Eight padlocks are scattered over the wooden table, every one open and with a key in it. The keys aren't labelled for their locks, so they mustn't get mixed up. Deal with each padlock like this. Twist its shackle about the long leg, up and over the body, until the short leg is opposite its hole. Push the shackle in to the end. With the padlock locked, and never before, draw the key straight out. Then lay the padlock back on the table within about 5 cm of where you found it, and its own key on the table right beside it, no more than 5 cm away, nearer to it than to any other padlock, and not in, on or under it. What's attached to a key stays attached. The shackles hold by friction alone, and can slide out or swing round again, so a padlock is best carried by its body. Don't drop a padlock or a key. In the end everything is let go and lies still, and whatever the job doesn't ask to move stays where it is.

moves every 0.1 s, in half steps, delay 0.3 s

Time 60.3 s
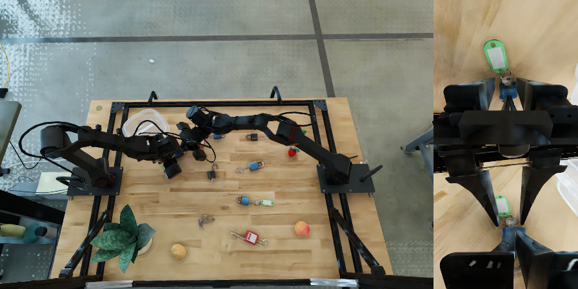C566 R457759355427554459451501587000 L452761354529592526451491587029

R500502500 L501500504500500500492
R500502500 L502500510500502500492
L502500508500502500481
L503500504500502500485
L502500500500500500489
L502498500502500500489
L500500500500500500489
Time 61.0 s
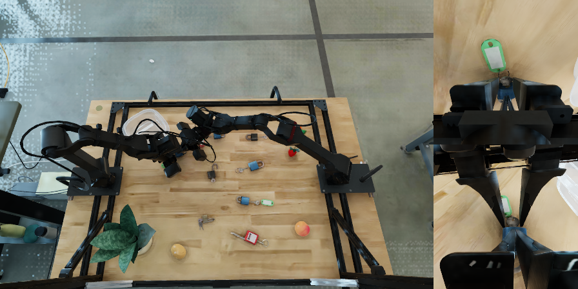C566 R457759355427554459451501587000 L452761355529592525452491587019

L495502497
L491500496
L481502490
L479502486
